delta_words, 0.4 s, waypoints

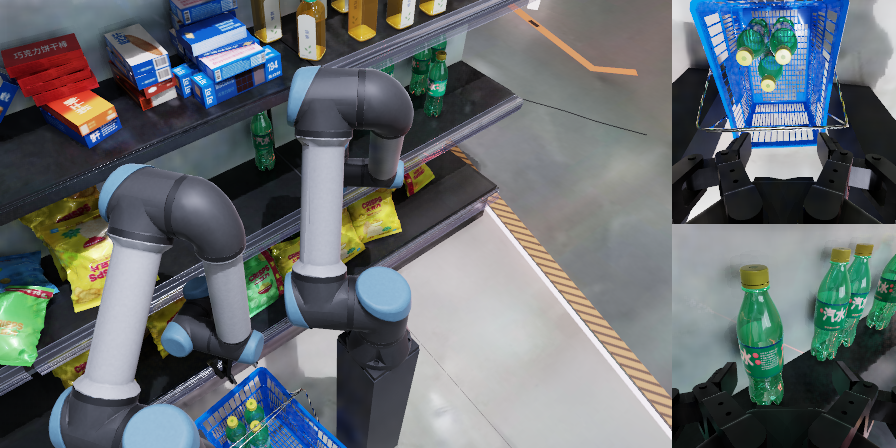R 1 999 1329, 2 38 93, 100 0 -3, 85. L -247 1357 672, 29 91 -30, 72 0 69, 60. Camera 1801, 0 75 66, 100 0 0

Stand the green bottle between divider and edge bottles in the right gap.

R left 32 up 5 near 14 ccw 1 close 1 L right 0 tipaway 0 close 1
